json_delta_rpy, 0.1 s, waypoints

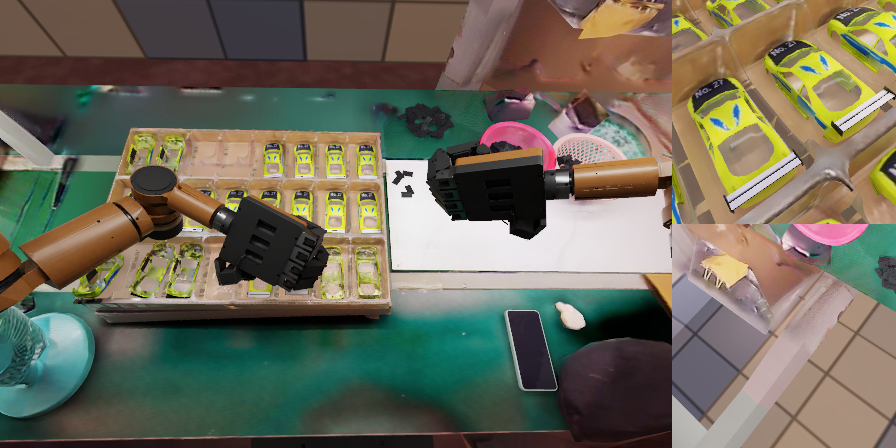R 538 -251 253, 86 -34 -38, -38 -92 -3, 73, tips -96 -70 152, -119 -144 154, -95 -164 153, -37 -90 44, -19 -109 35. L 399 104 111, 36 -19 -91, 3 -98 22, 52, tips -96 74 149, -104 126 153, -80 145 151, -37 90 43, -19 109 35. Camera 180 44 776, 41 -4 -91, -3 -100 3

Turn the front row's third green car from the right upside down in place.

{"right": {"position": {"x": -0.1, "y": 0.3, "z": -0.1}, "grip": 0.48, "thumb": {"thumb_x": 1.5, "thumb_y": 0.2, "thumb_z": 0.0}, "index": {"index_x": -0.7, "index_y": -0.5, "index_z": -1.0}, "middle": {"middle_x": 0.2, "middle_y": 0.3, "middle_z": 0.0}, "ring": {"ring_x": -0.7, "ring_y": -0.5, "ring_z": -1.2}, "little": {"little_x": -0.2, "little_y": -0.1, "little_z": -0.4}}, "left": {"position": {"x": 0.0, "y": 0.1, "z": -1.9}, "rotation": {"roll": 0.0, "pitch": 0.0, "yaw": -0.1}, "thumb": {"thumb_x": 0.0, "thumb_y": 0.1, "thumb_z": -0.1}, "index": {"index_x": -0.8, "index_y": 1.0, "index_z": 0.1}, "middle": {"middle_x": -0.2, "middle_y": 0.3, "middle_z": 0.0}, "ring": {"ring_x": -0.6, "ring_y": 0.4, "ring_z": -1.0}, "little": {"little_x": -0.2, "little_y": 0.1, "little_z": -0.4}}}
